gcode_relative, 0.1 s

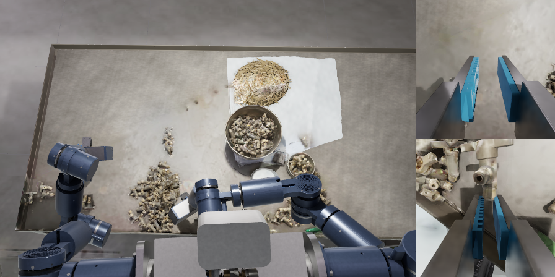R 201 115 51, -11 24 -96, 50 -82 -26, 8. L 398 409 158, 30 -2 -95, 1 -100 2, 16. Camera 21 34 1329, 33 0 -94, -4 -100 -1

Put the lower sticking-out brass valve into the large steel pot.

T1 G91 G1 X0.6 Y-0.1 Z1.0 A0.0 B0.0 C0.0 S0.0
T2 G91 G1 X0.0 Y0.0 Z0.0 A0.0 B0.0 C0.0 S15.3
